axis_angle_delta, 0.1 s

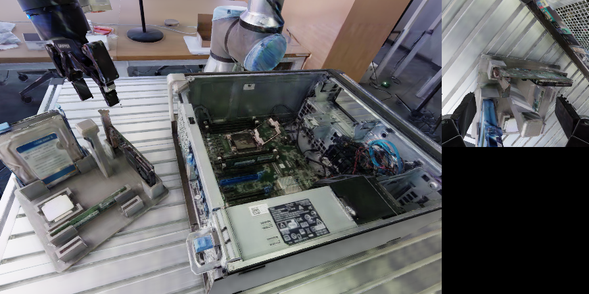R 363 299 157, -18 22 -96, -64 71 29, 87. Camera 269 689 418, -28 -64 -72, -95 29 12

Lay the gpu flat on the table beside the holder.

position: 0.0 0.0 0.0; gripper: 8.4
